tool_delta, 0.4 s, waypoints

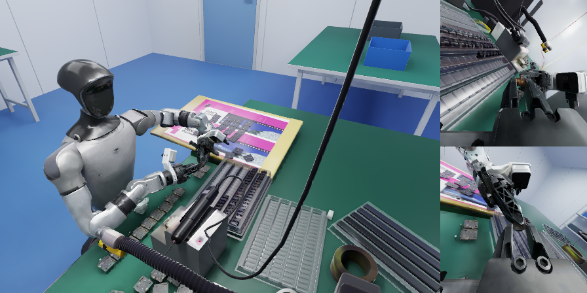R -76 587 735, 81 5 58, 52 -50 -69, 20. L -63 585 747, -9 17 -98, -72 -69 -6, 12. Camera 729, 0 57 82, 100 0 0

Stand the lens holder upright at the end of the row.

R501500500500500501491 L500500500500500500518
